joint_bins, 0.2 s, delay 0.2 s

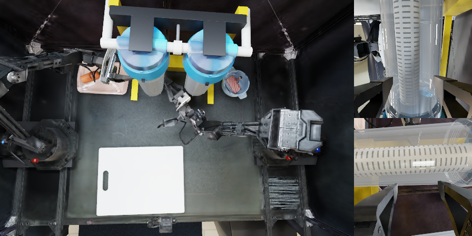R joints -10 25 34 45 -69 -111, 226 2 158, 77 64 3, -3 -1 100, 61. L joints 68 25 31 -99 84 -33, 274 124 163, -22 -98 1, 98 -22 2, 60. Camera -7 0 856, 14 -5 -99, -1 -100 5

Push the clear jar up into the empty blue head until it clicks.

128 128 128 121 128 129 255 121 128 127 132 129 128 255
